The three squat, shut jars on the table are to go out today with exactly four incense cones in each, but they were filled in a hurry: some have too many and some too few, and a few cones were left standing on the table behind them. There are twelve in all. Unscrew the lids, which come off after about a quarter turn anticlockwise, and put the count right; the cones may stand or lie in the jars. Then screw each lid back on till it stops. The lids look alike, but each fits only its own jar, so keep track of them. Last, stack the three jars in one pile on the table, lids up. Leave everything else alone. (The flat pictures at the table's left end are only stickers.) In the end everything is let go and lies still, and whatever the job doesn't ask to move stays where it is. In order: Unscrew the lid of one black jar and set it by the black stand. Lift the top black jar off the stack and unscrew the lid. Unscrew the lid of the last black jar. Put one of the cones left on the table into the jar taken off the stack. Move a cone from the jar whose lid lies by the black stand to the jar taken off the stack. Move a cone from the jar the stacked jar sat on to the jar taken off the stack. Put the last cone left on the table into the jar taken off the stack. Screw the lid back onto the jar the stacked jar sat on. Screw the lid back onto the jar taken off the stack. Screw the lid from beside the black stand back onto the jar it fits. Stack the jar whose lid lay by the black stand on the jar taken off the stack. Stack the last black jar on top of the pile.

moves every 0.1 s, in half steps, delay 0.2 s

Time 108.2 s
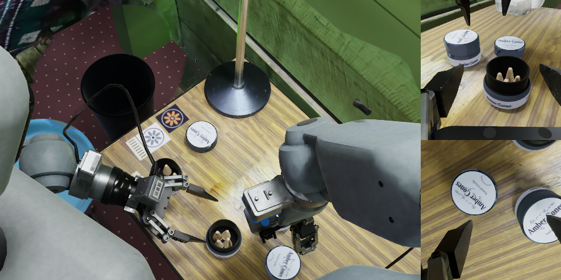C563 R533724312501600500460500592077e556573267 L502725317593528476474501403078e344689321

R496510479500480500500 L490546490497484500500
R496508484500486500500 L493536496499488501500
R496510481499480501500 L497516494
R498514480499474501500 L500504500
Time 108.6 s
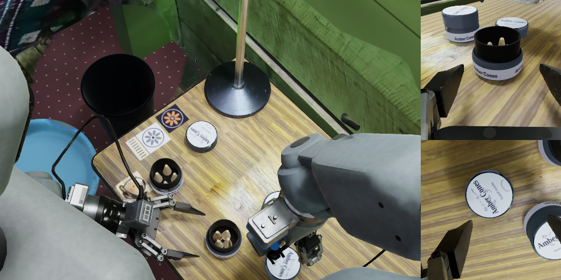C563 R533726308501600501445500583077e556573266 L498734314595528487486501401078e340687312

R498514477499478501500
R496510484499488501500
R496508487499488501500
R498510489500484500500
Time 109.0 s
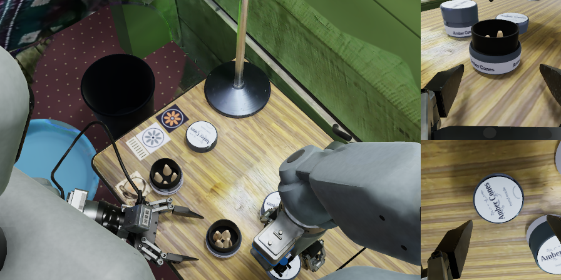C563 R533728305500600500432500574077e556573267 L497735313595528488488500401078e340687311

R498514486499484499500
R496514484497484500500
R496512487499486501500
R497506491499492501500
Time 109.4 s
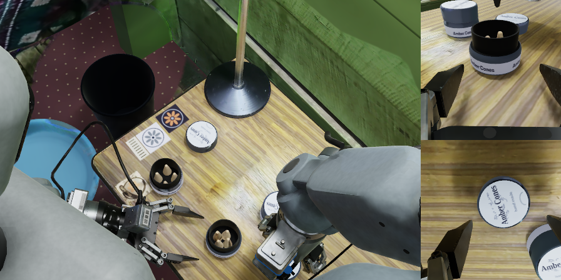C563 R533730303501600501425500566077e556574268 L498735313595528488488500401078e340687310

R496502493
R497500497
hold
hold
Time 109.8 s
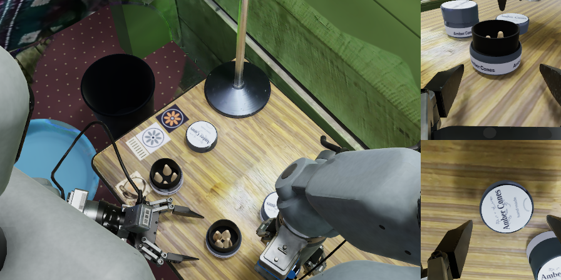C563 R533731302501600500422501563077e556575269 L498735313595528488488500401078e340687310

hold
R499528496 L513504502
R499550496 L523506504
R499554496 L524506502
R501534499 L514504500
R501514501 L519506496
R501502504 L523510495
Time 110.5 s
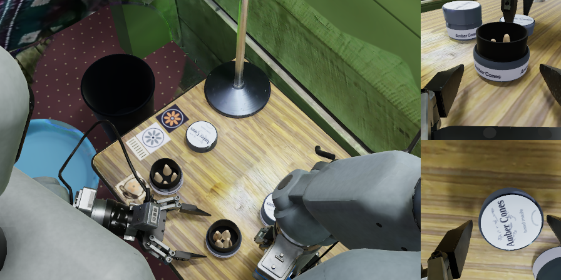C563 R533738301500600499422501562077e559580274 L501736315596527489489500401078e343690310

R501500504 L524508494
R501500504 L520508495
R501500504 L516506493
L514506495
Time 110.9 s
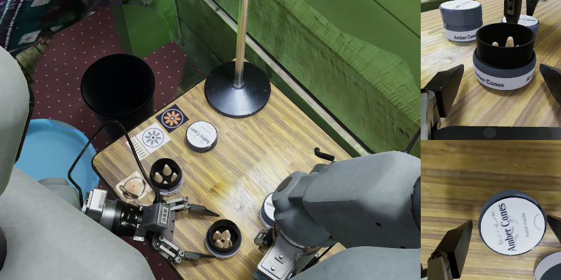C563 R533739301500600499422501562077e559581275 L506737314596527489489500401078e347694309

L513506496
L514506495
L511506495
L504504496
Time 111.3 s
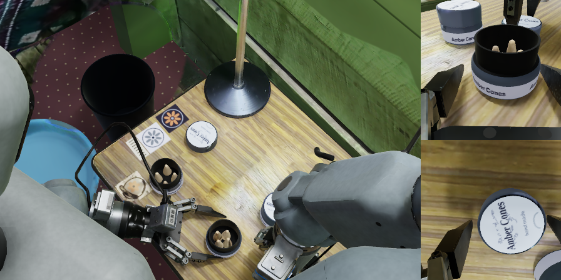C563 R533739301501600500422501562077e559581275 L509738314596527489489500401078e349696309

L500504497
L499502496
L499502496
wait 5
R500500500500500500492 L500500500499500501492
R500500500500500500492 L500500500499500501492
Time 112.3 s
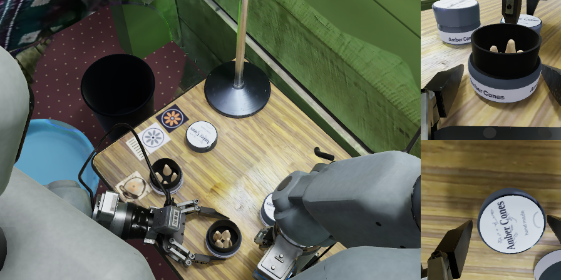C563 R533739301501600500422501562077e559581275 L510738313595527489488500401078e350697309

R500500500500500500484 L501496501500500500484
R500500500500500500484 L501498501500500500484
R500500500500500500484 L501498501500500500484
R500500500500500500484 L500500500500500500484
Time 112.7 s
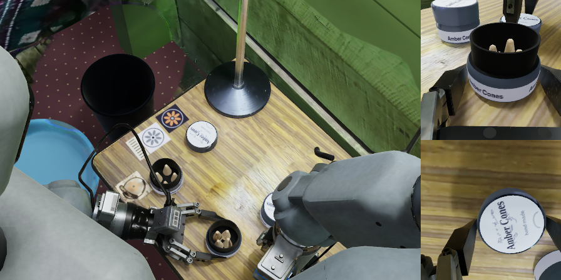C563 R533739301501600500422501562064e559581275 L510738313595528488488500401065e350697309

R500500500500500500492 L500500500500500500492
R500500500500500500492 L500500500500500500492
R500496500500500500492 L500500500500500500492
R500492500
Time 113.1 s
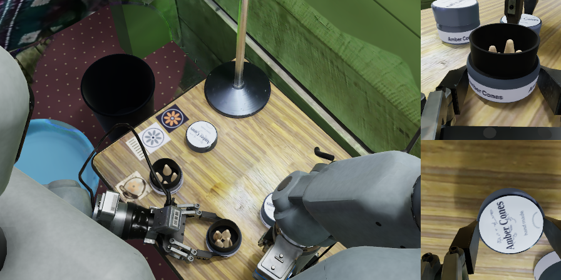C563 R533739301501600500422501562060e559581275 L510738313595528488488500401062e350697309

R494468503500486500490
R486448505500472500490
R480440516501466499490
R472442520500466500490
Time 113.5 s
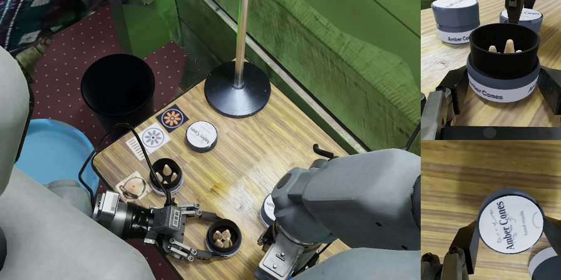C563 R532736302501600500418501557060e557578273 L510738313595528488488500401062e350697309

R467450526500464500490
R462456530501464501490
R455466534501464501490
R454472535501466499490
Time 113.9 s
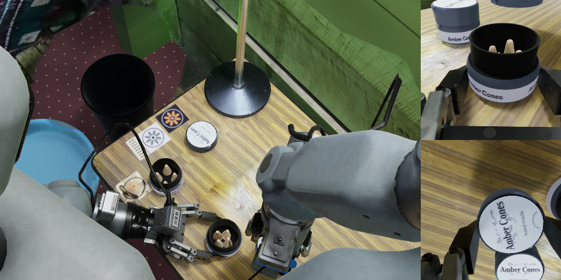C563 R526724307500600500405500532060e550569273 L510738313595528488488500401062e350697309

R451482538500464500490
R449488539500464500490
R469496526500480500490e508514514
R472502520500482500490e517524515
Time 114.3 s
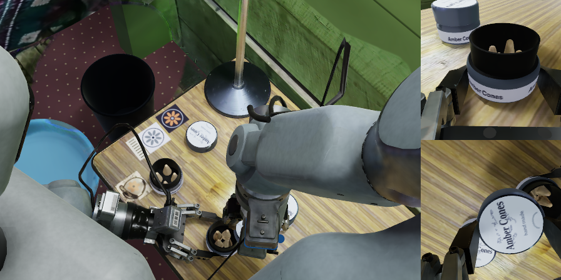C563 R517720313500600500401500511060e546567277 L510738313595528488488500401062e350697309

R471506522500478500490
R468506524500478500490
R481504512500488500490
R487508509500490500490e518524508
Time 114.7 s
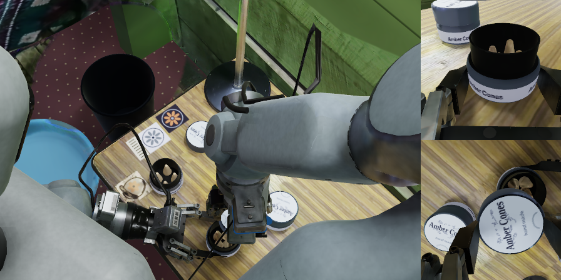C563 R511721318501600501400501494060e546570282 L510738313595528488488500401062e350697309

R487510509500488500490e522528509
R484510509499490501490
R488508508500492500490
R491508508500492500490
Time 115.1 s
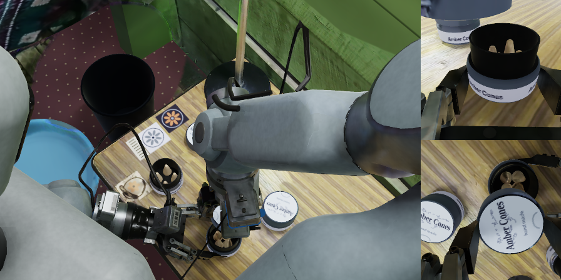C563 R508722320500600501401500488060e548573284 L510738313595528488488500401062e350697309

R490508507500492500490e512520507
R490506507500490500490e515522508
R491504505500494500490
R497502503
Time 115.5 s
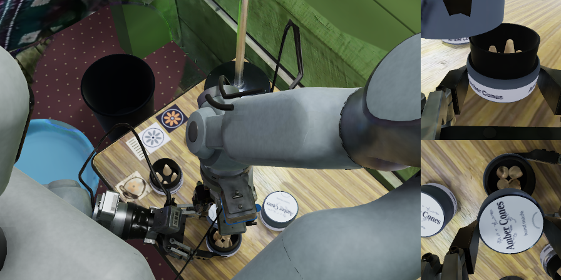C563 R506724322500600501402500481060e548576287 L510738313595528488488500401062e350697309

hold
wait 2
R505502476500500500504
R509504454
R506504456
